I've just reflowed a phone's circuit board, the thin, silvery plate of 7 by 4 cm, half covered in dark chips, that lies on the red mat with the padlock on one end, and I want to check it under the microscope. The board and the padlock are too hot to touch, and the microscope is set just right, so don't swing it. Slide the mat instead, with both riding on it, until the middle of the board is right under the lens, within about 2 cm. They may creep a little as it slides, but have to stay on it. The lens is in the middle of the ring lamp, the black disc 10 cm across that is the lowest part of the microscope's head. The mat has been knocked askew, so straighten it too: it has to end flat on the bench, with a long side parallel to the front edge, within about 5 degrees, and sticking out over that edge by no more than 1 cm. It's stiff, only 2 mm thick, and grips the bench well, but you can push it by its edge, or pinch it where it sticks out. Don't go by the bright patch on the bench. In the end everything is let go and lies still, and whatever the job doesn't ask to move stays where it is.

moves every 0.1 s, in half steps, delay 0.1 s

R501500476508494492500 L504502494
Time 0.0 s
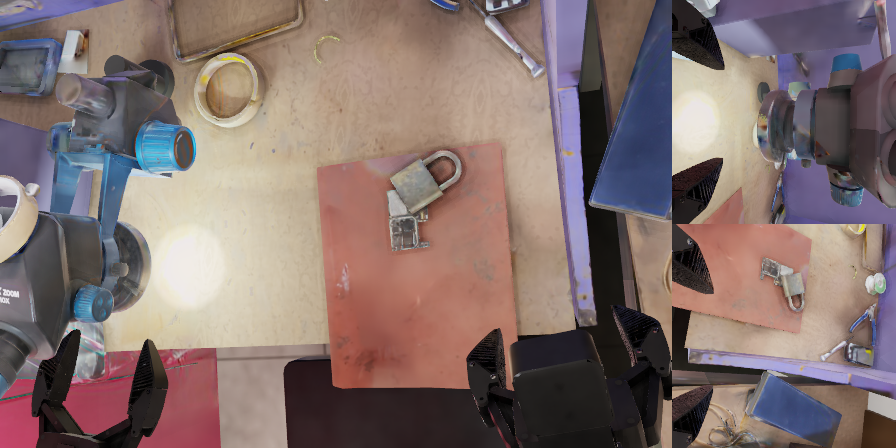C570 R497651243488583555597499523092e520593129 L382647237507523597600500493092e372582106

R501502450517488483500 L507502486
R495518418517482479500 L511508477502496500500e480492499
R493528410515482475500e574366426 L514512473e476494501
R487536411513482475492e570390460 L524516471
R481534419515480477492 L518514471500498500500
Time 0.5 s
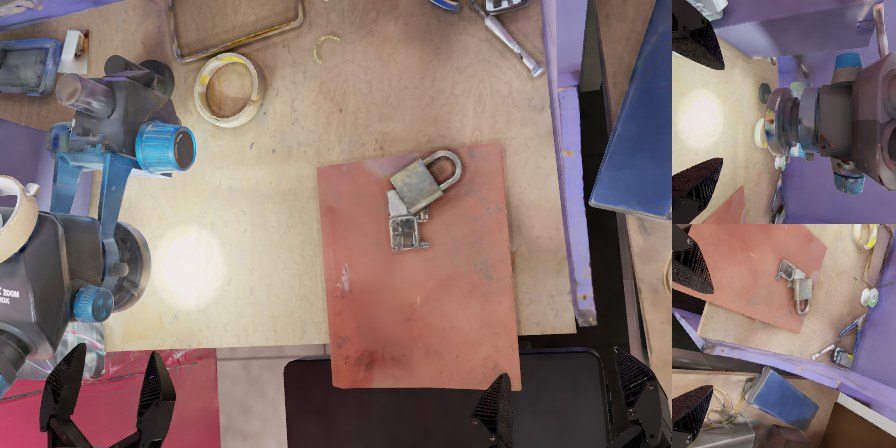C570 R497650233496572569592476531092e530574115 L385648233505522598600500495092e371581106

R480538425517480477489 L514516471502496500500
R478540429517482477493 L514520471502496498500e490504507
R474540437517482477492 L513522475500496500500e482506509
R473538445519482477495 L519522477500498500500
R471538456521482477493 L517522479502498498500
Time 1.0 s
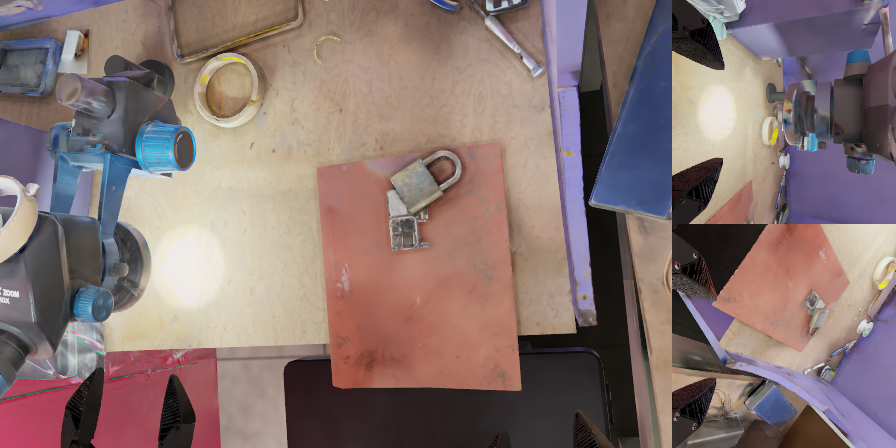C570 R493657218498558582578449537079e537564114 L388652227501520598600501498092e371581107

R468538462521482477495 L513526479502496500500e501516512
R466536468521482477492 L509526483e495518516
R464534474521482477494 L513528485502498500500
R463532480521482477492 L511528485
R461530486523482477495 L511532485502496498500e501524522
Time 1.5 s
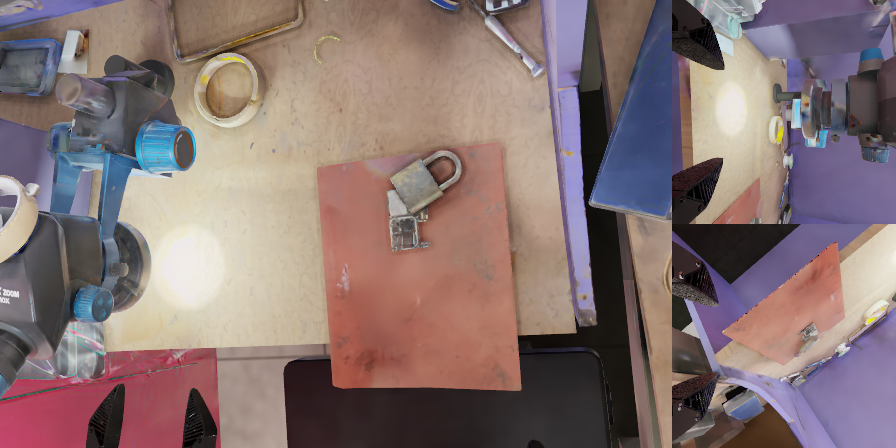C570 R486665210495540591557426536069e535573117 L390658222499518598600501501092e373585109

R459528490523482477493 L507532490e495528526
R460526494521484477495 L510534493502500500500
R460524502521484477492 L506532494502498502500
R460522506523482477494 L506534494502496500500
R461518512523482477493 L504534496e500530534
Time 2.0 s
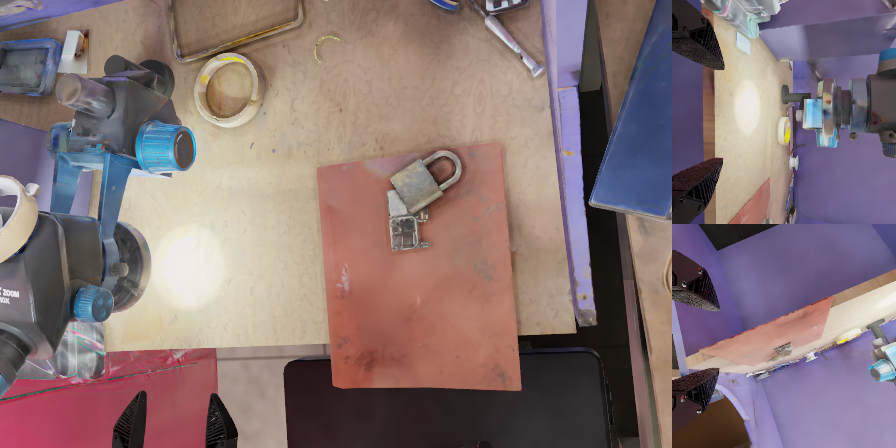C570 R476671208487522597534409525060e527584122 L392665219496516599600500504092e375592115

R459516516523484475495 L504534498500496500500e494530536
R459512520523484477500 L506532502
R459512524523482477500e481544547 L508532502502500500500
R462508530525482475500e485544551 L502528502
R458504534525482477500 L502526502500498500500
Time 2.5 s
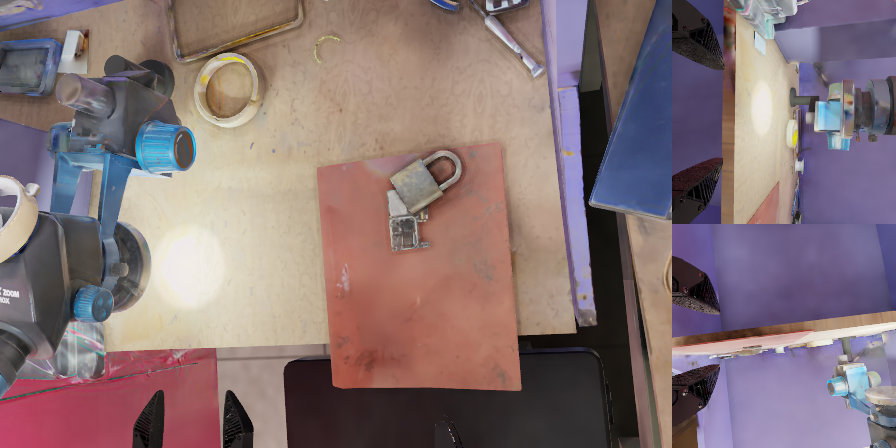C570 R466674213475506597509401508054e521595130 L392673219493515599600500507092e376598122

R462504540513490487500 L502514500e491514525
R468502540504496496500 L502504500e481508519
R472498534 L504500502
R478498527502498498500 L504500502
R483498521e501512524
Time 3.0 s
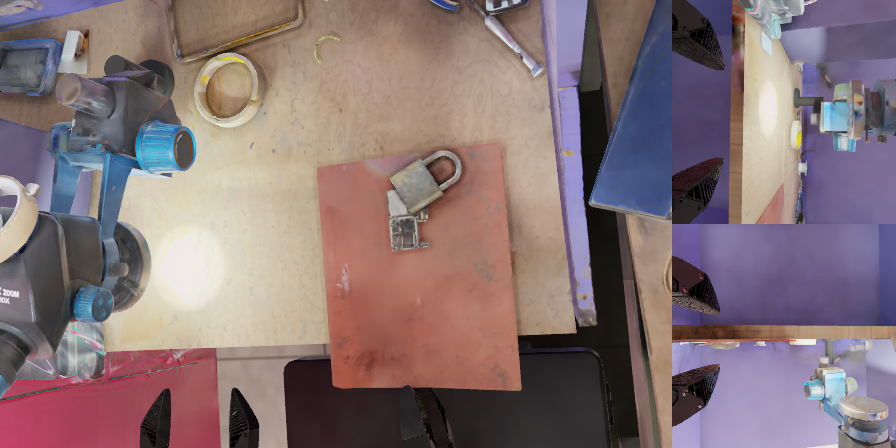C570 R458675222469500595500400500054e517601138 L392676219492515599600500508092e375601126

R489500517e505512524
R487498515 Le487504511
R491498515 Le485504513
R495500512
R495498510
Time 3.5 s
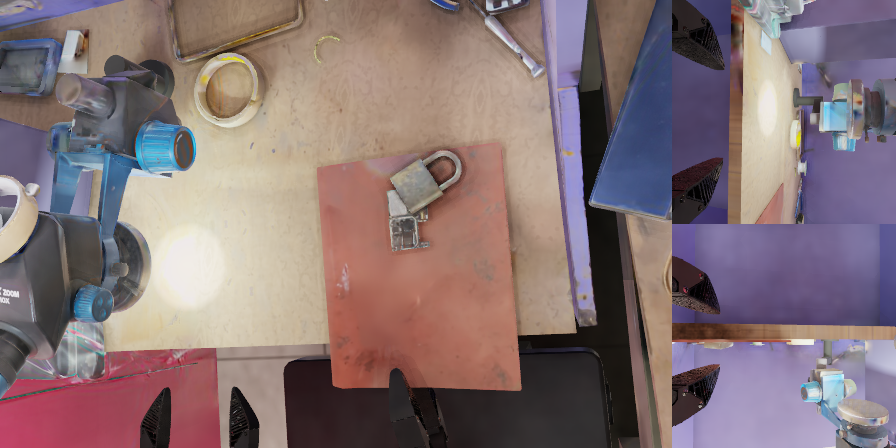C570 R456675226468500595499400499054e517603142 L393676219493514599600500507092e374601128

R494500508
R492498508
R492498508e503508518
R496500504e505506516 Le489504511
R496498502 Le489504511
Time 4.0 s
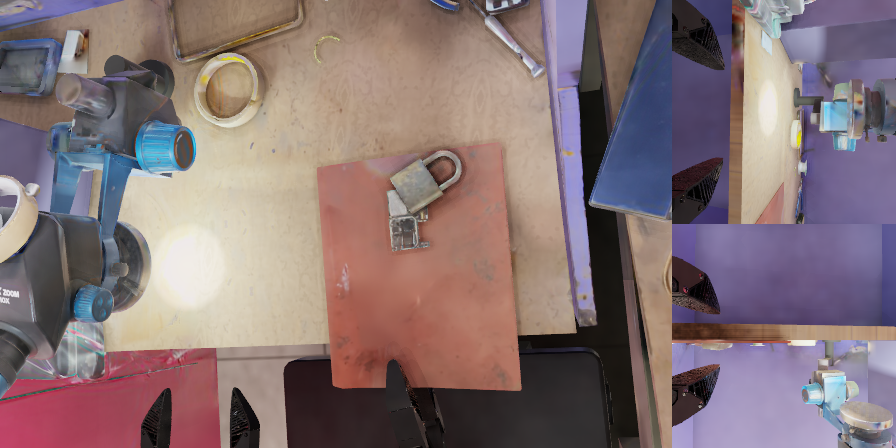C570 R455675228469500595499400500054e517604143 L392676219492515599600500508092e373601128

hold
hold
hold
hold
R500500498500500500460
R502500498500500500460
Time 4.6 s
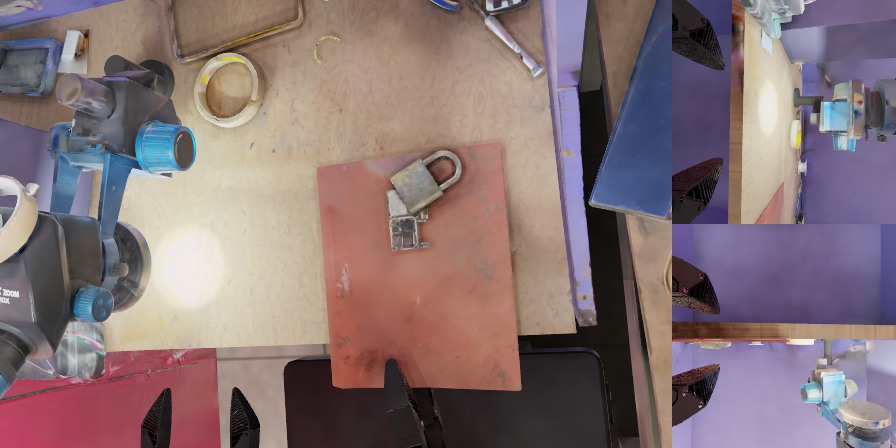C570 R455675228468499595500400499050e518604144 L393676219492515599600500508092e372601128

R502502498500500500460
R502502498500500500473
R500498498502500500485
R500494500504500500500
R496496500502496500500
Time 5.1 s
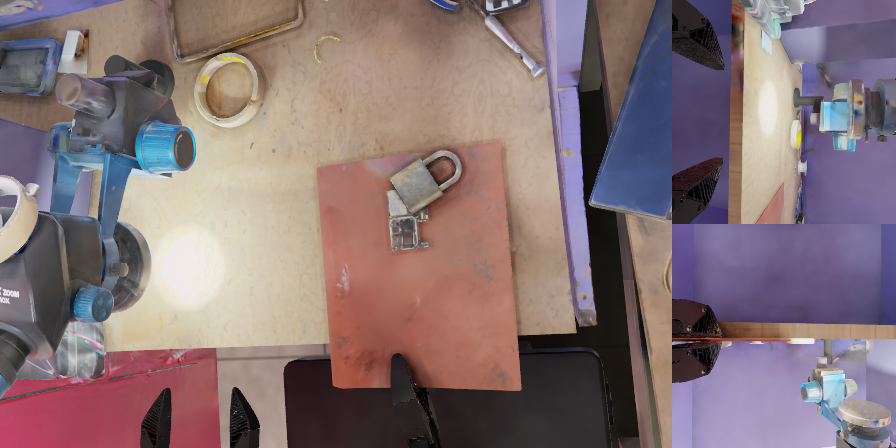C570 R455675227468499595500400499002e518604144 L393676219492515599600500508092e372601129

R494496500502492500500
R488496501502484500500e529502522
R484496499502480500499e536502528
R480496499502476500499
R476496495500472502499
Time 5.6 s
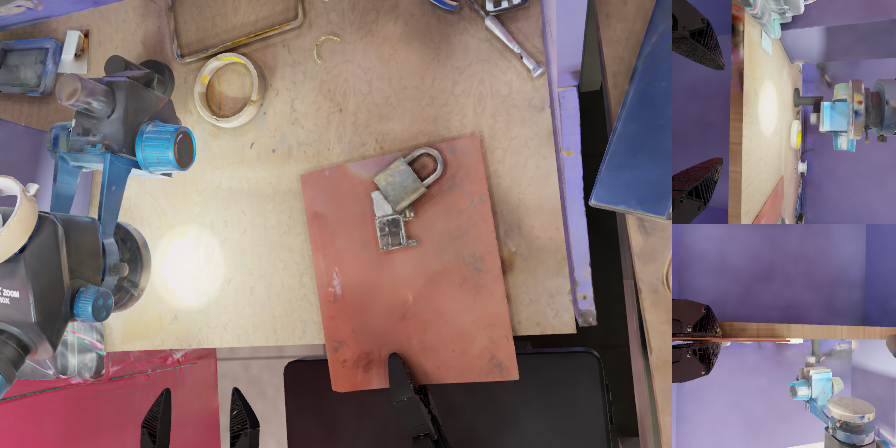C570 R454675228458498591499400498002e524604148 L392676219492515599600500508092e372601129

R476496497500468502499
R474496497502468500499
R472496498502466500499
R470496498500464502499
R474496499502464500499
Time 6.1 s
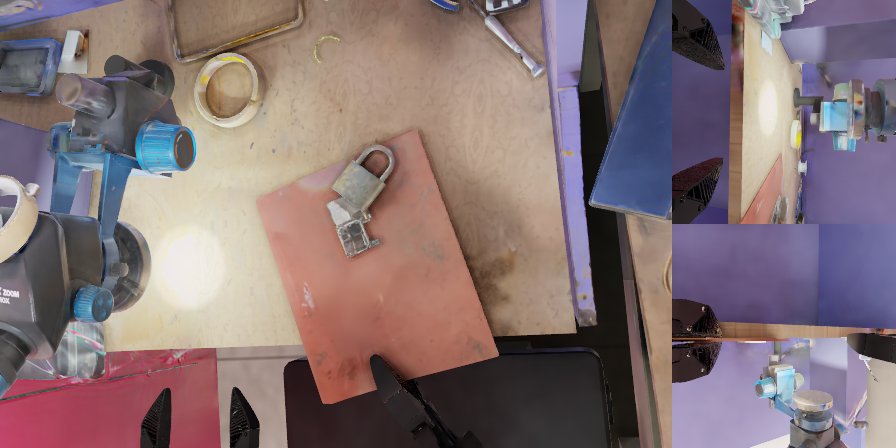C570 R448675226434498576501400498002e533603157 L392676219492515599600500508092e372601129

R472496500502464500499
R474496499502464500499
R478496501502466500499
R486496505502482500499
R486496505502484500499
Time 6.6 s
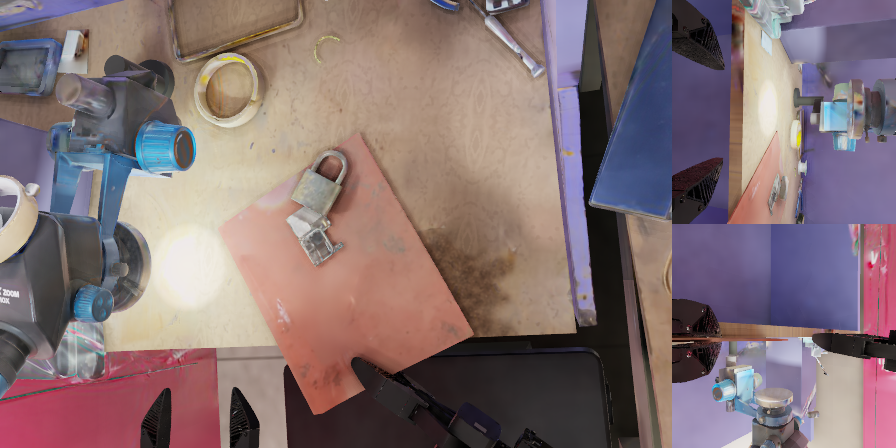C570 R442675226415498553501400498002e540602170 L392676219492515599600500508092e372601129

R484496499502480502499
R488496501502484500499
R490496503502486500499
R488496501502484502499
R490496503502488502499
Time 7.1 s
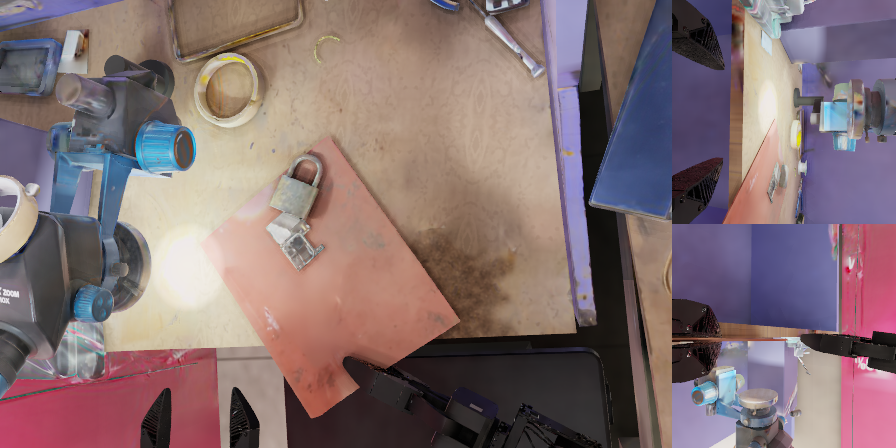C570 R440675225409498540501400498002e540602176 L392676219492515599600500508092e372601129

R490498503500490500499
R490500501500490500499
R494500502500494498499
R496502502
R496502500
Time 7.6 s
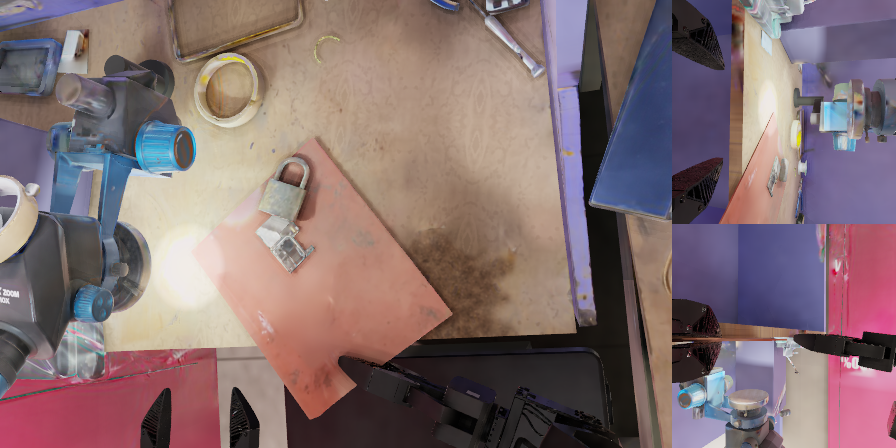C570 R439675225406499534501400499002e540602180 L392676219492515599600500508092e372601129

hold
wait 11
R496502500500500500523
R496502500500500500523
R498500500500500500519
R500500502500500500507
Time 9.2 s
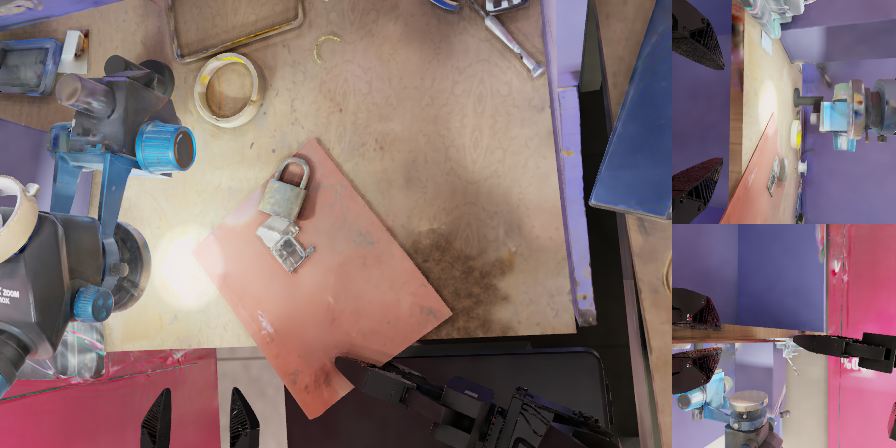C570 R438675225406499534501400499019e539602180 L392676219492515599600500508092e372601129

hold
hold
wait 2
R500500500500514500500
R500498500500530500500
R497498488498538502500
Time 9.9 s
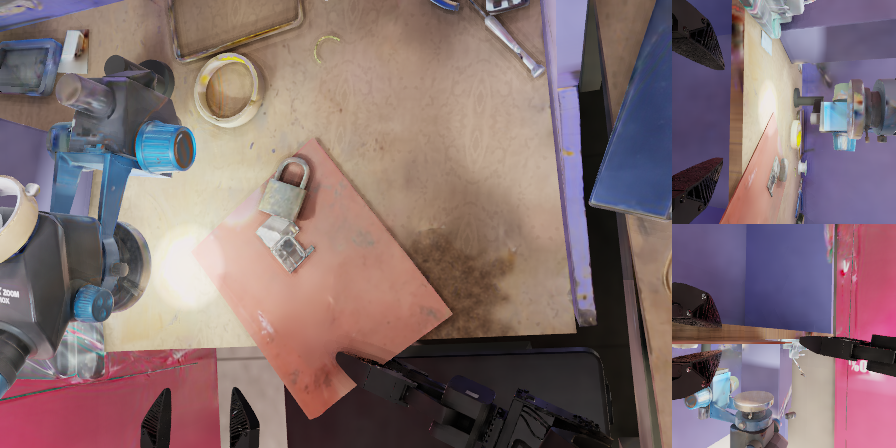C570 R439675226408499540500400498023e539602177 L392676219492515599600500508092e372601129

R497498490498540502500
R498500492496540500500
R498500494498540500500
R500500494498540502500
R500500494498540502500
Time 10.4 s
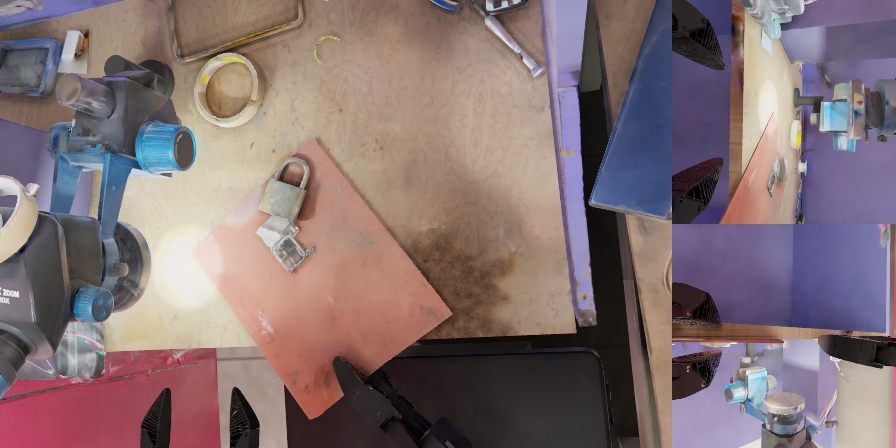C570 R438675226429499570500400498023e531605160 L392676219492515599600500508092e372601129

R502502496498540500500
R500502496498540500500
R500504496498536500500
R500504496498530500500
R504504498500516500490
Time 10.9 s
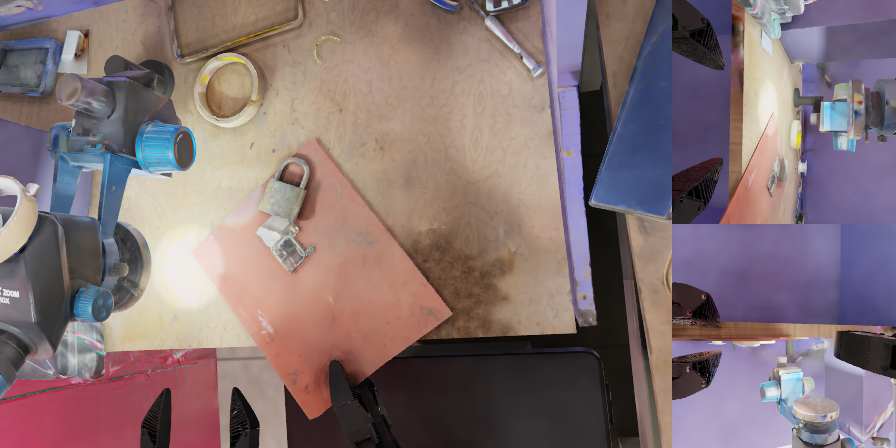C570 R437675225456499590500400499023e515606149 L392676219492515599600500508092e372601129

R504502498500504500490
R506504502500502498492
R504502502
hold
hold
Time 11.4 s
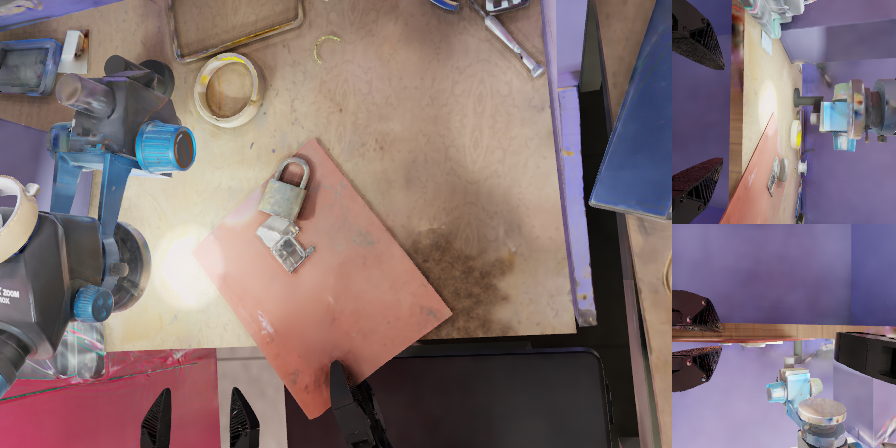C570 R438675225460499592500400499014e510607147 L392676219492515599600500508092e372601129

hold
R502500500500500500486
R500500500500500500486
R500500500500500500492
hold
hold
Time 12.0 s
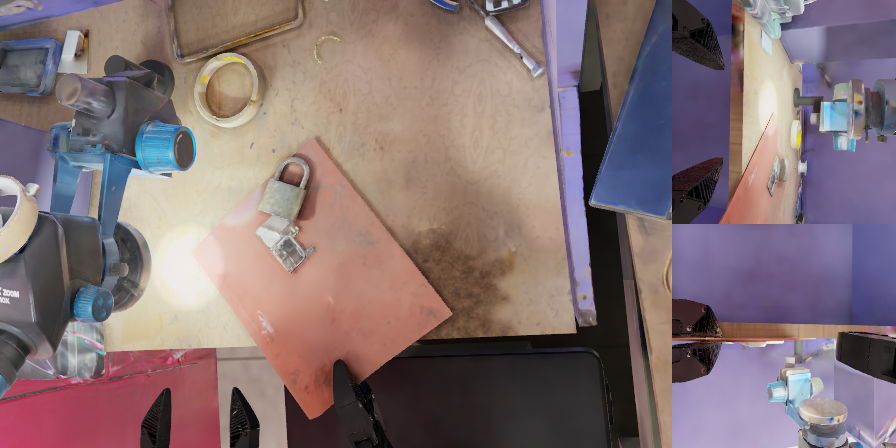C570 R438675225460499592500400499002e511607147 L392676219492515599600500508092e372601129

hold
R500498500
R500494500504500500499
R500494500e505504512
R500496502e505504512
R498494502
R498494502
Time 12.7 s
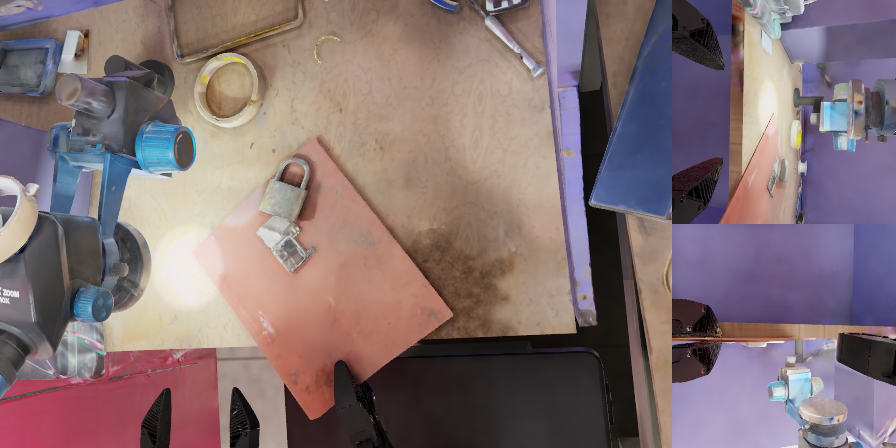C570 R438675225460498592500400498002e511607148 L392676219492515599600500508092e372601129

R498494502
R498496502
R498496502
R498496500
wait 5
R498498500500496502499
R498498500500494502499
R496500502500488500499 L502500494
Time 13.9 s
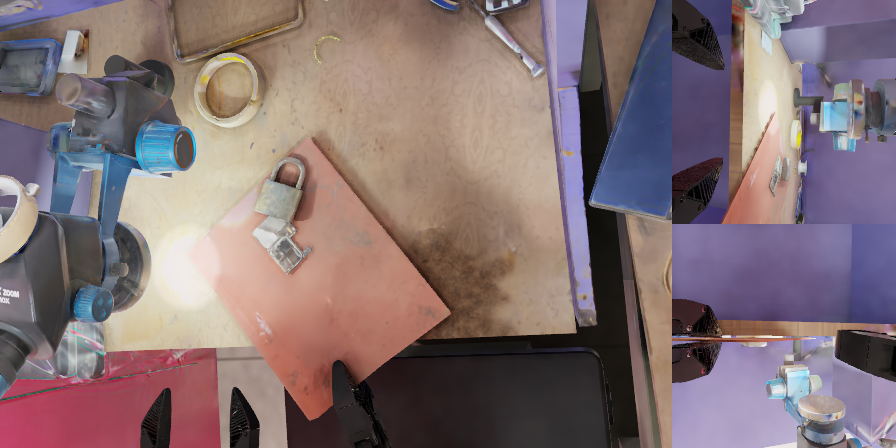C570 R438674225459497591500400497002e512607149 L392676219492515599600500508092e372601129

R492500500498484500499 L501500488
R492498500500480500499 L503500480
R488496501500476500499 L505502476
R488498503500472500499 L505502474
R488498503502470500499 L505502474
